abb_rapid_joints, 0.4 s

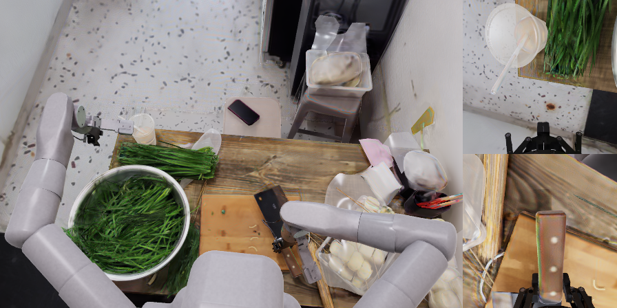R joints 91 42 -114 -116 -26 -40 61, 280 -145 72, -6 -1 -100, -45 89 1, 32. L joints -103 52 117 -49 -16 -3 -63, 584 487 190, 35 1 -94, -94 -3 -35, 0. Camera -21 16 1277, 46 2 -89, 7 -100 1
T_ROB_R: MoveAbsJ [90.9,42.4,-114.3,-115.6,-26.4,-39.9,61.3], vmax, fine, tool0;
T_ROB_R: g_MoveTo 32.3;
T_ROB_L: MoveAbsJ [-102.9,52.0,117.0,-49.4,-16.3,-2.8,-62.9], vmax, fine, tool0;
T_ROB_L: g_MoveTo 0.0;

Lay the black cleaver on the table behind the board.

T_ROB_R: MoveAbsJ [95.0,33.7,-112.3,-91.5,-58.8,-68.0,24.6], vmax, fine, tool0;
T_ROB_R: g_MoveTo 0.0;
